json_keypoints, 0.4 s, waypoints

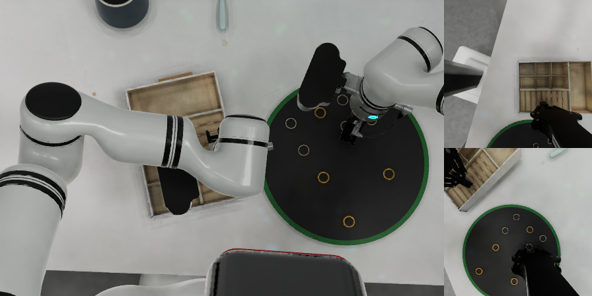R 348 -141 14, -1 -1 -100, 94 -34 0, 22. L 263 75 45, 13 4 -99, 94 32 14, 1. Camera 76 50 1067, 20 2 -98, 10 -99 0
{"right": {"points": [349.0, -140.4, 134.4, 328.6, -134.1, 14.4, 367.9, -148.5, 14.3]}, "left": {"points": [247.0, 70.4, 163.5, 272.8, 78.6, 46.1, 253.0, 71.8, 43.2]}}

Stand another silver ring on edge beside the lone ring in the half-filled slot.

{"right": {"points": [349.7, -140.2, 133.8, 334.0, -136.0, 13.8, 364.4, -147.0, 13.8]}, "left": {"points": [248.2, 71.1, 154.2, 273.5, 79.0, 36.8, 254.7, 72.6, 34.0]}}
